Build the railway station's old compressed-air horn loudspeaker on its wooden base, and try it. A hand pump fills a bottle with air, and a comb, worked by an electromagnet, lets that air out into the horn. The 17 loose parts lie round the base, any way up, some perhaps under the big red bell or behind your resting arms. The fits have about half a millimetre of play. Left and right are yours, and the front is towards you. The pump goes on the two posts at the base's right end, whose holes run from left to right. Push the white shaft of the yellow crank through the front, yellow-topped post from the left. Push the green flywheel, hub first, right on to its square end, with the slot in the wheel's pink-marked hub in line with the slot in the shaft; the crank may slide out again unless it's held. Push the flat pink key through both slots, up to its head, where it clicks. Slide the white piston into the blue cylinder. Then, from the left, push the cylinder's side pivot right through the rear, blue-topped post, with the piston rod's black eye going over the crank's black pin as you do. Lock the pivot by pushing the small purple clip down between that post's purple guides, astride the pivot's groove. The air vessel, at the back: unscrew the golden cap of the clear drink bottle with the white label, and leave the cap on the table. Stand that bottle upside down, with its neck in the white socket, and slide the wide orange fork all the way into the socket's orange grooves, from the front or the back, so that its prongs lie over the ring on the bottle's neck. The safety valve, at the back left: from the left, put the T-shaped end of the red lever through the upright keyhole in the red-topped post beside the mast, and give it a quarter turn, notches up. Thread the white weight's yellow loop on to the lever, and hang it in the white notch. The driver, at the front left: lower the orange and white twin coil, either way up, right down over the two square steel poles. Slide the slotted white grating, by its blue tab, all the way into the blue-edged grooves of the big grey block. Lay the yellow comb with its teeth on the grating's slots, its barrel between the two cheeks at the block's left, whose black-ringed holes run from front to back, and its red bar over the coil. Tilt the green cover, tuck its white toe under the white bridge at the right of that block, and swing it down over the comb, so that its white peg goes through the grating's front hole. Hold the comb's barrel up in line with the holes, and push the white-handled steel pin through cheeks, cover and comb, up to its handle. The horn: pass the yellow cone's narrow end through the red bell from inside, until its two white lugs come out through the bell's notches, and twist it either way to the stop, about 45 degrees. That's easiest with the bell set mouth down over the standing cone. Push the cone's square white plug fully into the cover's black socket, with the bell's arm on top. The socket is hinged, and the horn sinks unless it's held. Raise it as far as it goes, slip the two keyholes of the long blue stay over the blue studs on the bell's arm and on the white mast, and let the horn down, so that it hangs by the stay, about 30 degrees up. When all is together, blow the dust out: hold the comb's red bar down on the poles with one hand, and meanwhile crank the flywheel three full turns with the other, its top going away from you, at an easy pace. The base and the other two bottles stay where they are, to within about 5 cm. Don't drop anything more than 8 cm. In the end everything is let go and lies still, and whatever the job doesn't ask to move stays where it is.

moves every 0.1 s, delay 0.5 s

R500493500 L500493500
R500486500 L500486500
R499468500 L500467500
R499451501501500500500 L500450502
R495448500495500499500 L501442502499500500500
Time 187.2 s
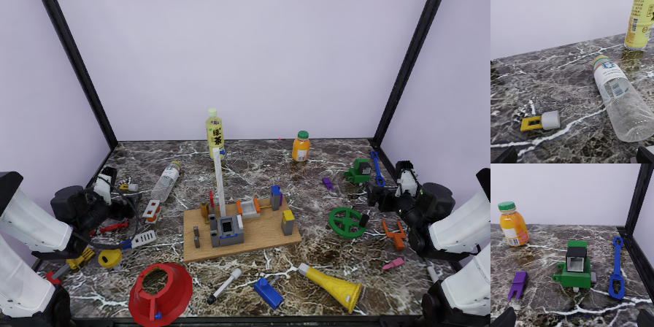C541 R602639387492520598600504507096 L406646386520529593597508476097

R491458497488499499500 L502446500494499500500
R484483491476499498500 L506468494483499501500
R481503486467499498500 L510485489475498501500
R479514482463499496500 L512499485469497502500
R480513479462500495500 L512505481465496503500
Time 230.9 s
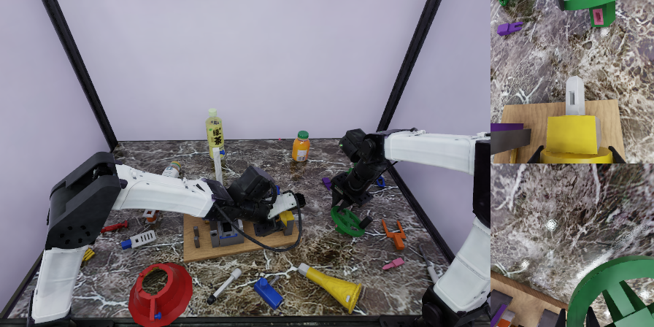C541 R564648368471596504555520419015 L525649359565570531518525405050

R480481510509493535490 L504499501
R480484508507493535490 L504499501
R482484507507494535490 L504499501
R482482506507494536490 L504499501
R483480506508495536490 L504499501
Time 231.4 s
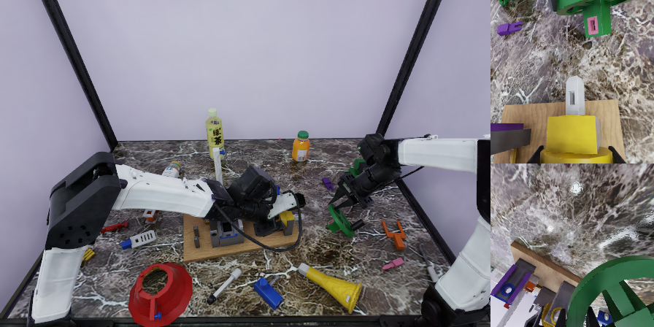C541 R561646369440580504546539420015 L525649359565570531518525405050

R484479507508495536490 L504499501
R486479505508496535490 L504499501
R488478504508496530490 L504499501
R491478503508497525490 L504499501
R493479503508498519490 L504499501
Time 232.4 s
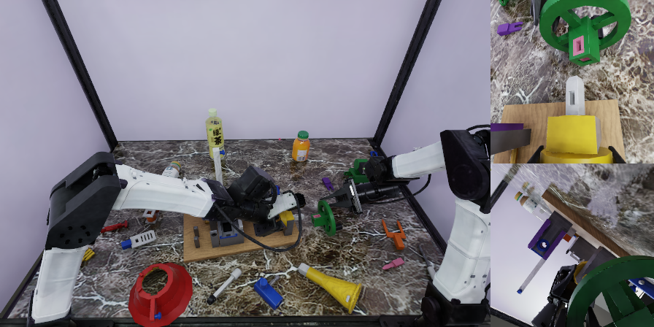C541 R553645371404528499518559421015 L525649359565570531518525405050

R498487503505500506490 L504499501
R499490501504500505490 L504499501
R499492500502500503490 L504499501
R500495499 L504499501
R500496500 L504499501
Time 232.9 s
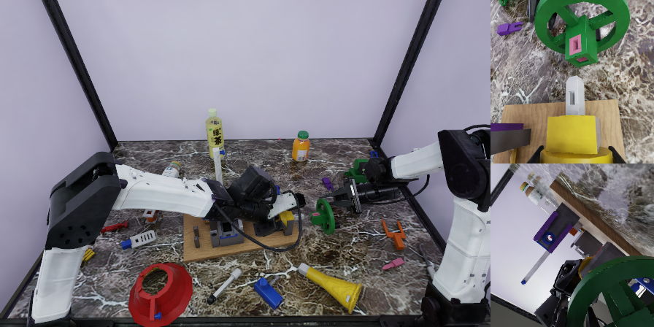C541 R553643372403523499515562423015 L525649359565570531518525405050

R500497500 L504499501
R500498500 L504499501
L504499501
L504500501
L504499501
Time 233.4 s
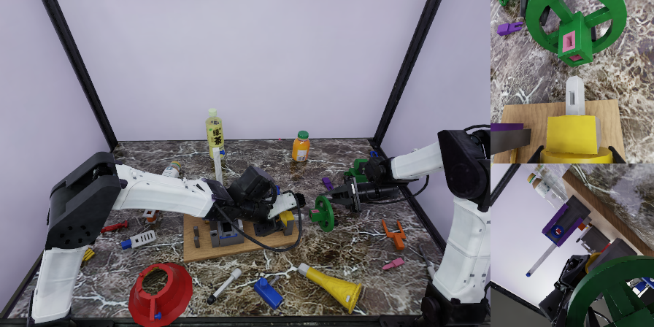C541 R552641372402517500512565425015 L525649359565570531518525405050

L504499501
L504499501
R497501499 L504499501
R494501498501499499490 L504499501
R493500498 L504499501
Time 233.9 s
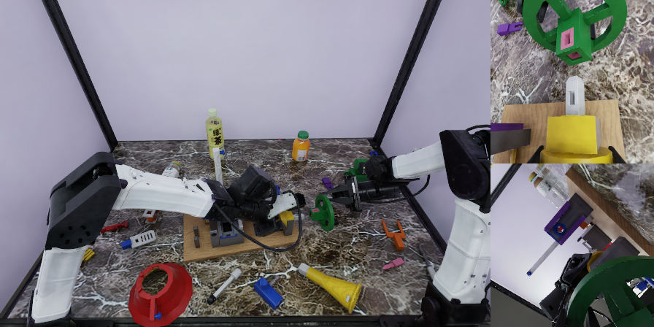C541 R552640373401517500511566425015 L525649359565570531518525405050

R491499499502498500490 L504499501
R489499499503498500490 L504499501
R490500498502498500490 L504499501
R492500499 L504499501
R495499501 L504499501
R496500501 L504499501
R496500500 L504499501
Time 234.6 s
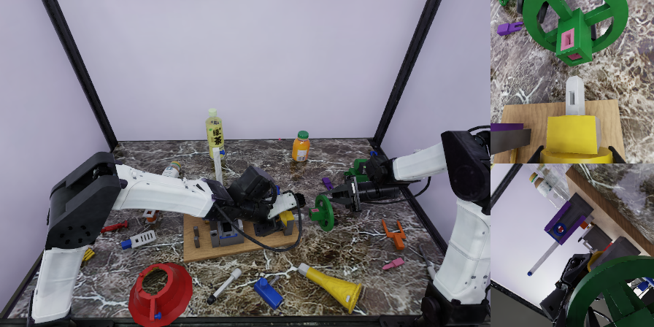C541 R552640372401517501511566425015 L525649359565570531518525405050

R496500499 L504499501
R496500499 L504499501
R498500499 L504499501
L504499501
L504499501
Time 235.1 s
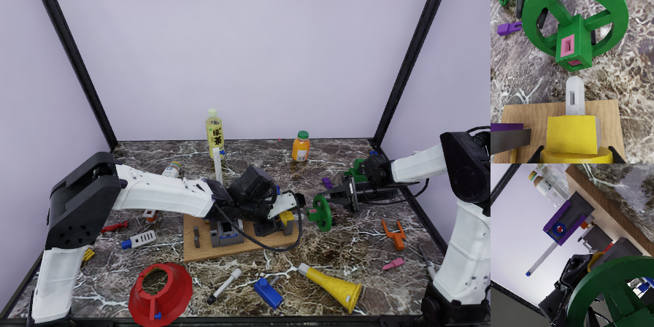C541 R551640372401517500511566426015 L525649359565570531518525405050

L504500501
L504499501
L504499501
R498501500500499500490 L504499501
R496501500 L504499501
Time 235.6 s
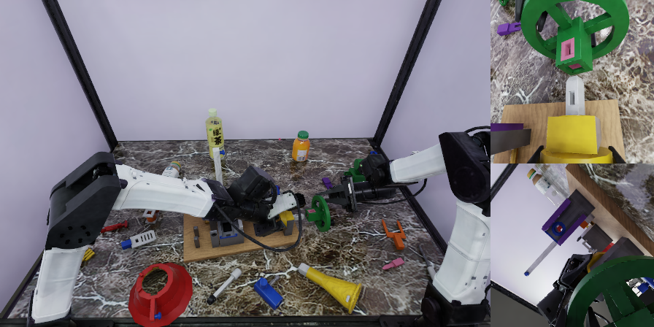C541 R550640372401517499512567426015 L525649359565570531518525405050

R493501500501497500490 L504499501
R492501500501497500490 L504499501
R494501501 L504499501
R496501503 L504499501
R498501504 L504499501
R499501504 L504499501
R499501504 L504499501
R499501504 L504499501
R499502504 L504499501
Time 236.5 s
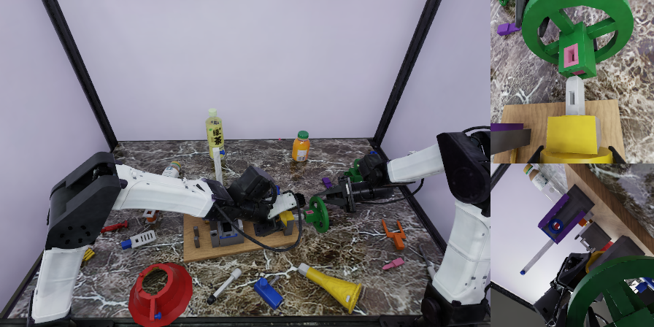C541 R548640371401517497514567427015 L525649359565570531518525405050

R499503502 L504499501
R499505500 L504499501
R500505500 L504499501
R500503500 L504499501
L504499501
L504499501
L504499501
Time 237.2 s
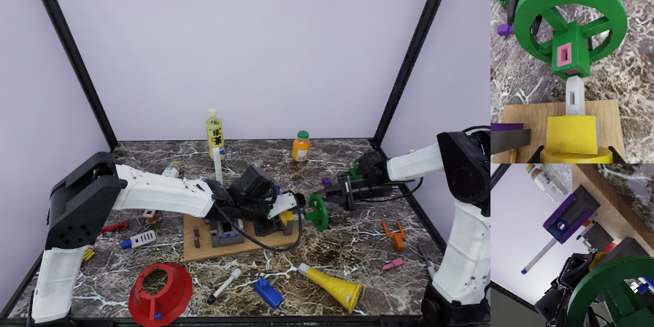C541 R547639372401517497514569429015 L525649359565570531518525405050

L504499501
R498499500 L504499501
R497499499500499500490 L504499501
R495499498500498500490 L504499501
R494499498 L504499501
R494499499501498500490 L504499501
R494500498501498500490 L504499501
R495500499 L504499501
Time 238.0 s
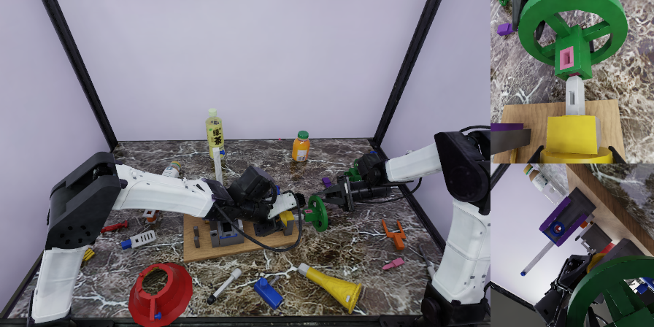C541 R547640372401517496514567427015 L525649359565570531518525405050

R496500499 L504499501
R497500499 L504499501
R497499499 L504499501
R497499499 L504499501
R498499499 L504499501
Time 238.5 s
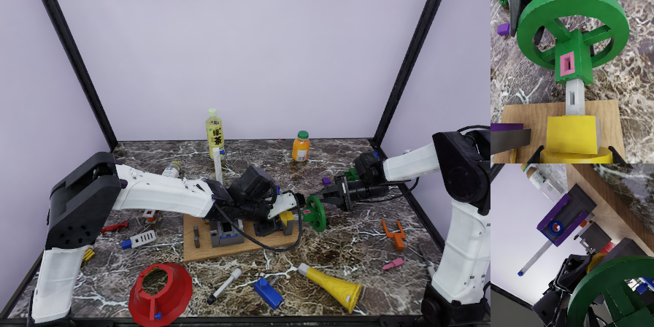C541 R546640371402517495516568428015 L525649359565570531518525405050

L504499501
L504499501
L504499501
L504499501
L504499501
L504499501
L504499501
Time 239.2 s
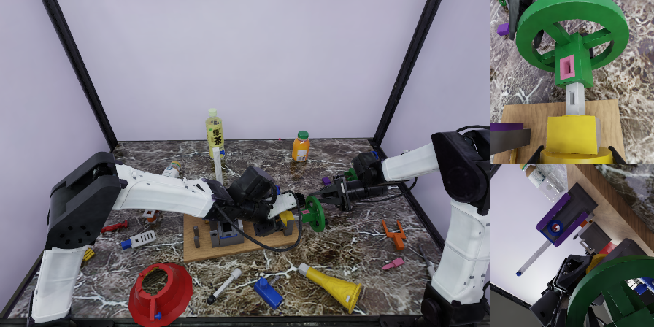C541 R545640371402517494516568429015 L525649359565570531518525405050

R499500499 L504499501
R499500499499502500490 L504499501
R497500498498504500490 L504499501
R496500498498506500490 L504499501
R495499498500505499490 L504499501
R493499498500504498490 L504499501
R492499499500502498490 L504499501
R494499498501502498490 L504499501
R497499499501502498490 L504499501
R500499499502502498490 L504499501
R501499499502502498490 L504499501
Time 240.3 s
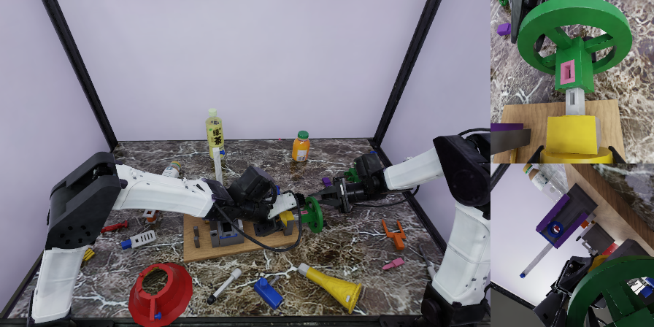C541 R544640371401516497513567426015 L525650359565570531518525405050

R502499499502502498490 L504499501
R502499499503502498490 L504499501
R501499499502502498490 L504499501
L504499501
L504499501
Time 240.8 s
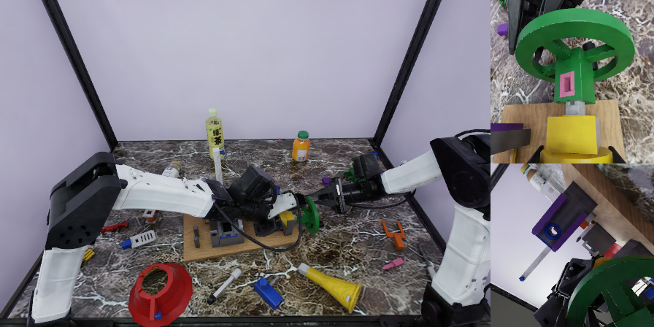C541 R541640371401516497513565425015 L525650359565570531518525405050

L504499501
L504499501
L504499501
L504499501
L504499501
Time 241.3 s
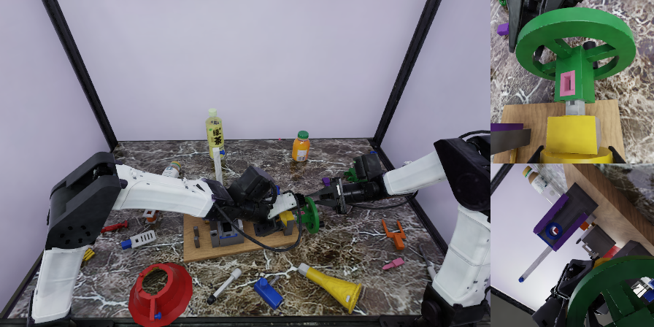C541 R542640370402518499513566426015 L525650359565570531518525405050

R498500500 L504499501
R495500499 L504499501
R493500499501499501490 L504499501
R490499498 L504499501
R492499499 L504499501
R493500499 L504499501
R494500499 L504499501
R495500499 L504499501
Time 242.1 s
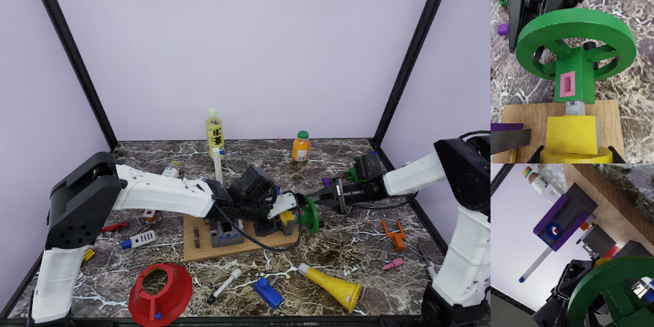C541 R541640370402518500512566426015 L525650359565570531518525405050

R497500500 L504499501
R497500500 L504499501
R497500499 L504499501
R497500499 L504499501
R497500500 L504499501
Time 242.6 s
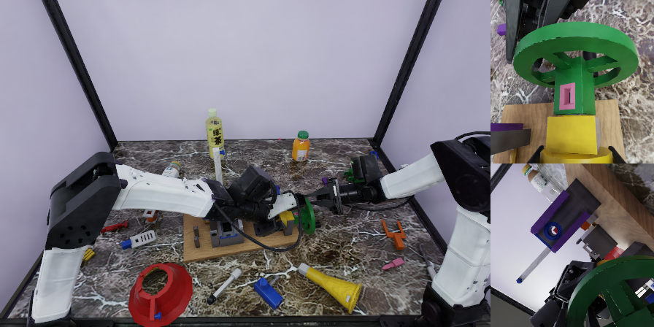C541 R539640370402518499512567427015 L525650359565570531518525405050

R497500500 L504499501
R497500500 L504499501
R497500500 L504499501
R497500500 L504499501
R497500500 L504499501
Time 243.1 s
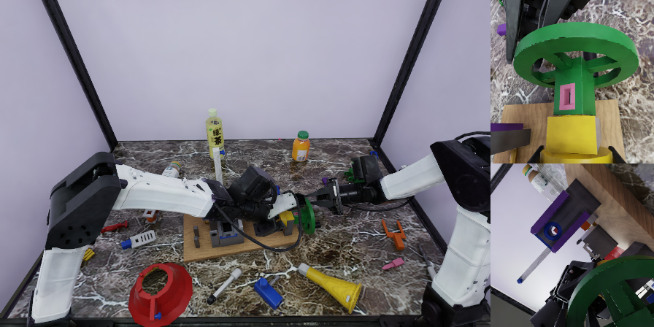C541 R539640370402517500512567426015 L525650359565570531518525405050

R497500500 L504499501
R497500500 L504499501
R497500500501499500514 L504499501
R497500500501499500507 L504499501
R498500499501499500506 L504499501
R501501498 L504499501
R502501498 L504499501
R502501498 L504499501
R502501499 L504499501
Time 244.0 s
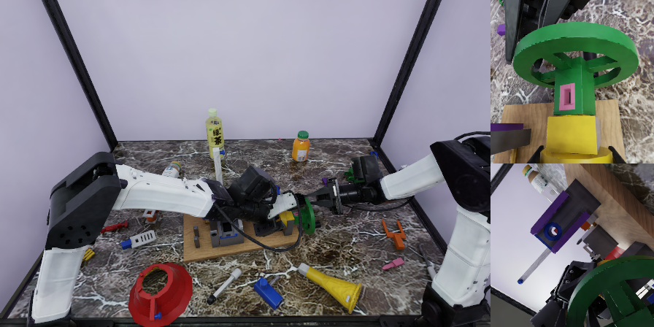C541 R539640370402517500512567427019 L525650359565570531518525405050

R501501499 L504499501
R501501499 L504499501
R505500499 L504499501
R509500500498500500500 L504499501
R515499500 L504499501
R518498500 L504499501
R519497500 L504499501
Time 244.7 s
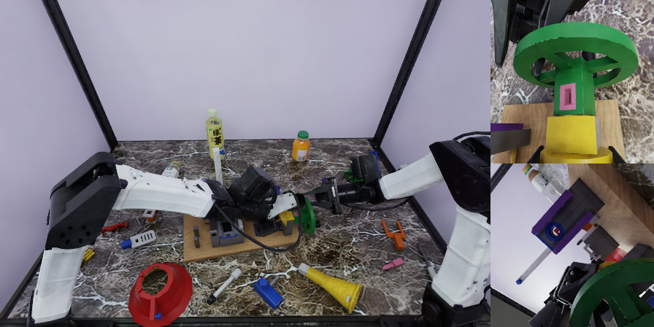C541 R538640370402518500513567427022 L525650359565570531518525405050

R518496502 L504499501
R517496503 L504499501
R517496504502503500500 L504499501
R517497505503503500500 L504499501
R517496507504503499500 L504499501
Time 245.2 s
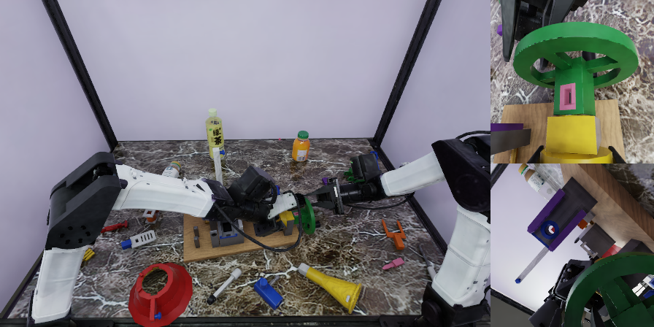C541 R540640369402518497514565426022 L525650359565570531518525405050

R514496509504503499500 L504499501
R511497509504503499500 L504499501
R509500507503503499500 L504499501
R508500507503503499500 L504499501
R508500508503503499500 L504499501
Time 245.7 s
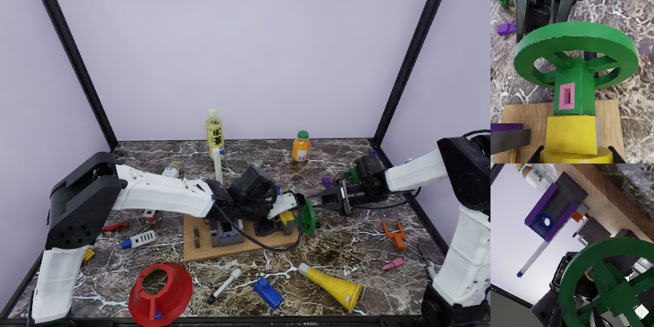C541 R544639368401516496514564424022 L525650359565570531518525405050

R508500509503503499500 L504499501
R507500508503503499500 L504499501
R504500507503502499500 L504499501
R501501504 L504499501
R500501503 L504499501
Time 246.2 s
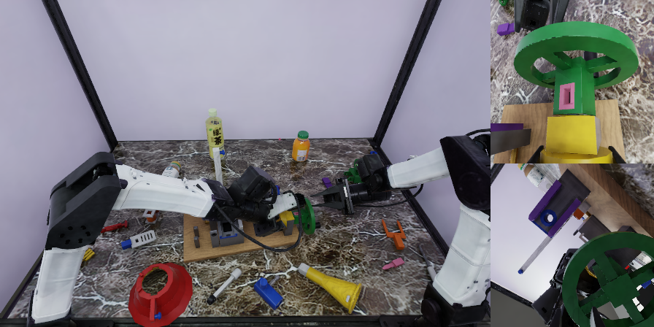C541 R545638368401516496514565425022 L525650359565570531518525405050

R500501503 L504499501
R500501502 L504499501
R500501502 L504499501
L504499501
L504499501
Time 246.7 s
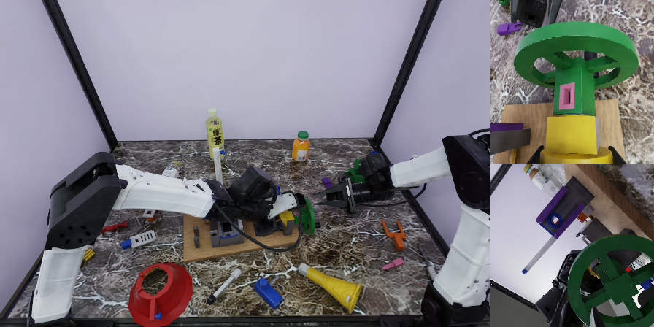C541 R547638369401516498512566426022 L525650359565570531518525405050

L504499501
L504499501
L503499501
L502499500
L502500500500500499515
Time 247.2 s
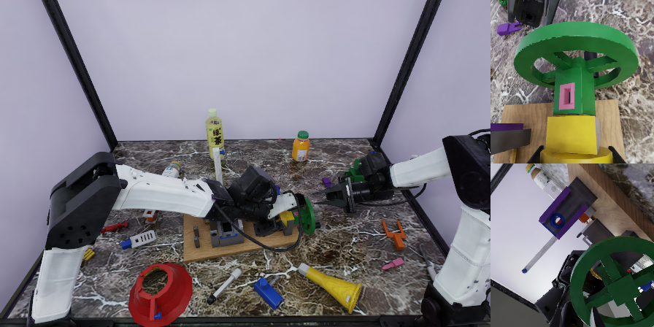C541 R547638370401516499512567427022 L525650359565570531518525405050

L502500500500500499515
L502500500500500499513
L497501500
L495503501
L494503501
L494503501
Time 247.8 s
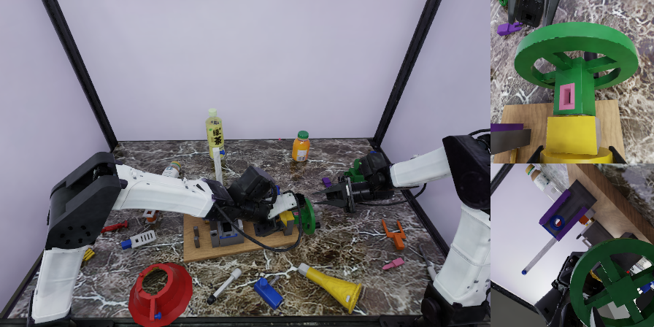C541 R547638370401517499512567427022 L526649359565569531518525405057

L495503500
L492501499
L489498500
L481491496
L475481493
L473472492
L476466493
L484474495
L488487496
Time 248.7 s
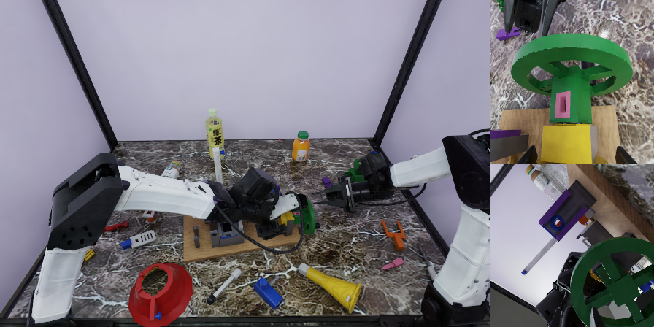C541 R547638370401517499512567427022 L527650359566569531518525405064

L489498498
L490502498499500503500
L491500498
L491499499
L492498499
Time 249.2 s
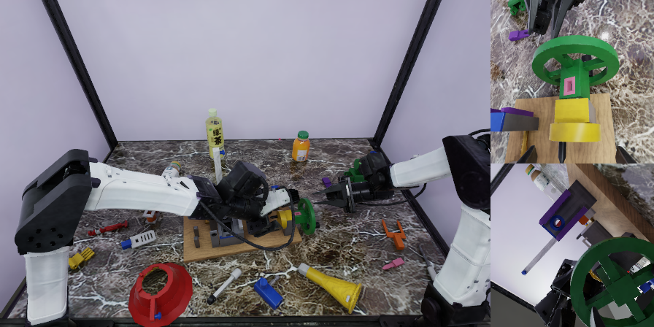C541 R547638370401517499512567427022 L521642356567567532519526405064

L495495500
L498494501
L500496500
hold
hold
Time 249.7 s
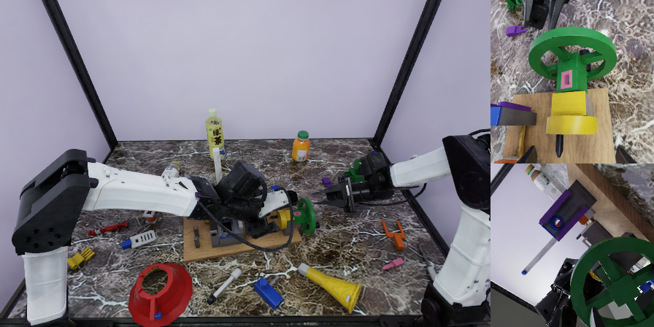C541 R547638370401517499512567427022 L519643356565569531519525405064

hold
R501501498502500498511 L494497500499499500500
R503501497505500497511 L487493500498496500500
R506502495509500495508 L474486499496492500500
R508501494514499493500 L465479500495489499500
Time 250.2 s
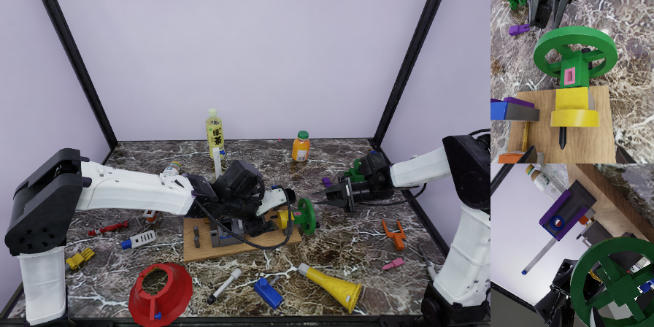C541 R547638370401517499512567427022 L518642356565569531519525405064

R509500493517499492500 L463477500494487499500
R510500492519498491500 L461477502494485499500
R510501492519498491500 L459482502493484501500
R511503491519498490500 L456486501492483502500
R509504492515498492500 L466494501493486503500
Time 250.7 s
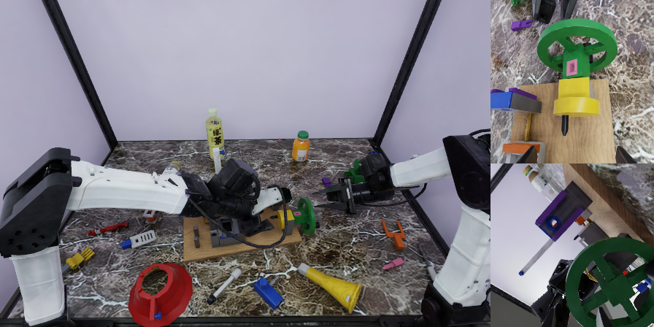C541 R548639369402519499514568428032 L514639355564570532521524405064

R509505491514497491500 L466493501493486503500
R509507489514497491500 L464493501492485503500
R511508487515496490500 L457491501491484503500
R509506489513497492500 L465493501493486502500
R509507488513496492500 L465492501494486502500
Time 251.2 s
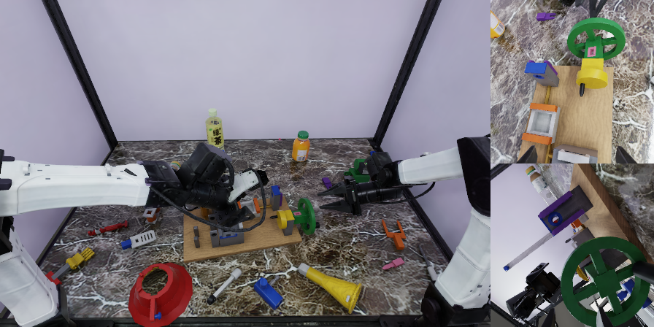C541 R551638367404528502522579443032 L500628355562569536534518408064

R509509487513496491500 L464494499493486503500
R511509486514495490500 L457493500491484504500
R509507488512496491500 L465495501493486504500
R510507489512495491500 L464494501493486503500
R510509487513494490500 L463494501493485503500
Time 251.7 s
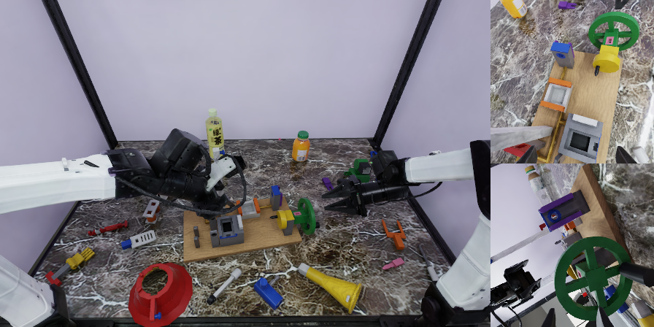C541 R553638366407535504530585458032 L488620355558571540546512412064

R511510486514493489500 L457491502492483502500
R512509485515493488500 L452491501492482502500
R512509485515492488500 L451493500492482502500
R512509485515492488500 L451498500491482502500
R510510488511493491500 L466502500492486502500
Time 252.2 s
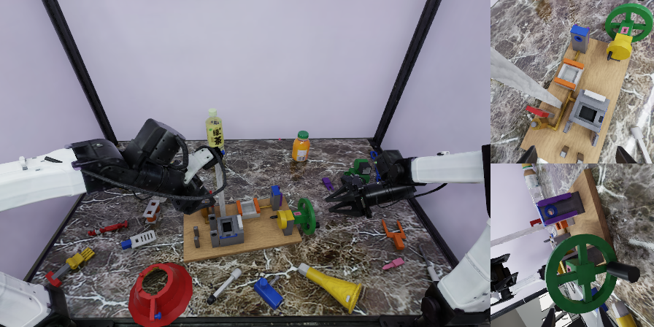C541 R556639364410543506540588472032 L475615354552575542557507418064

R510510487510493491500 L466506499492486502500
R510510487510492490500 L464509498491486502500
R511510486512491489500 L456509499490484502500
R509508487510493491500 L465509498491488501500
R510509487510492491500 L467510496490488501500
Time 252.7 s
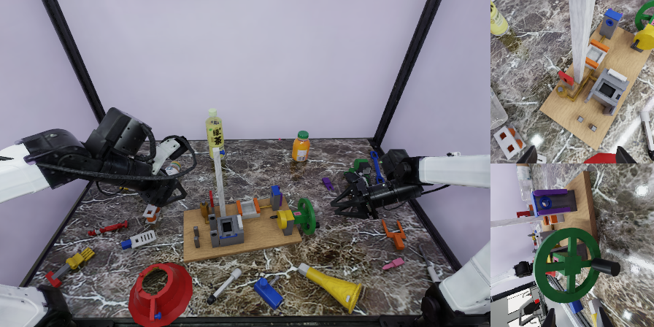C541 R559639361415552508551586491032 L457610354543578546572502430064

R511510487510491490500 L466512494489488501500
R512510486511490489500 L458513495488486501500
R510509487508492491500 L468511495490489501500
R510509487509491490500 L469510494490490501500
R511510486510490489500 L468511494490491501500
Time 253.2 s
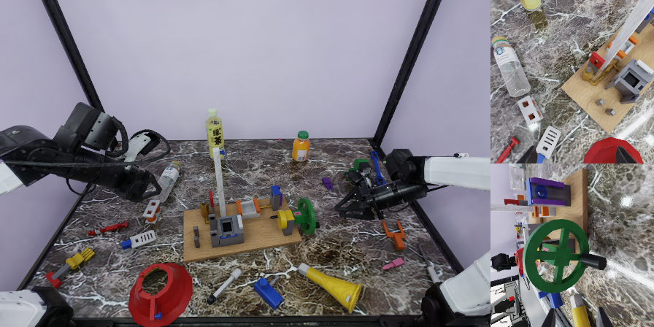C541 R562640359419558508559581507032 L443609355535580549583499444064

R511511485510489489500 L462510496489489501500
R513510483512486487500 L466508496490490501500
R515511483513484485500 L474507495491493500500
R517512481514481483500 L487505496494498500500
R518512481515480482500 L495502499496500500500
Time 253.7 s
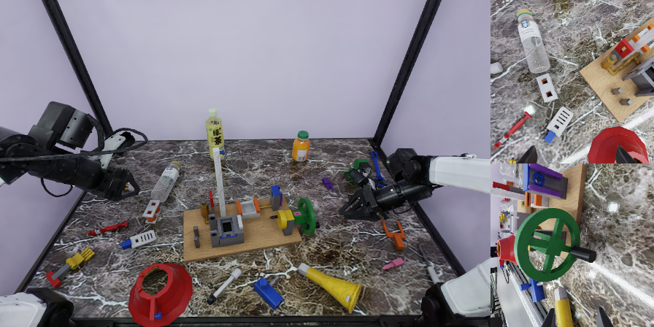C541 R564640357424565509565573522032 L429610354528583548591494458064

R518512480514478482500 L502501500497502500500
R518513479513477482500 L503500501
R518513479512476482500 L502500502
R518513479511476482500 L502500502
R517513478510475482500 L502500503
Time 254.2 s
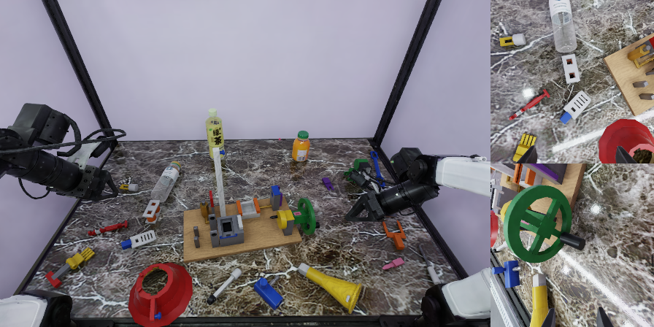C541 R568641353433574509569558544032 L416612353521587544596492472064

R517513478509474482500 L502501502
R517513478508474482500
R517513478508473482500
R517513478507472482500
R517512478506472482500
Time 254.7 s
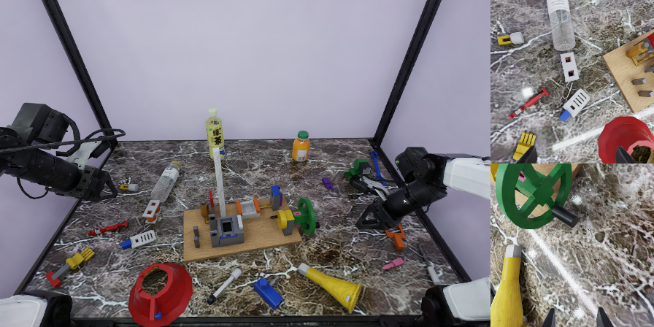C541 R574642350446583510565534568032 L416612352521588543595491471064

R517512478504472483500
R517513478503471483500
R518513478502471483500
R518512478502471483500
R518511478501470483500
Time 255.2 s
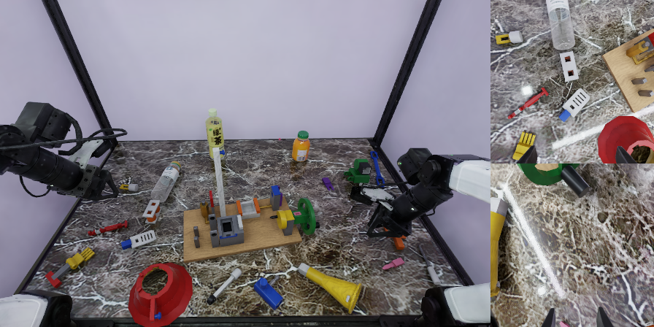C541 R579643345460591509548513587032 L416612353521588542595491471064

R518511478500470483500
R518511478499470483500
R518512477498470483500
R518512478497471483500
R518513479496472484500
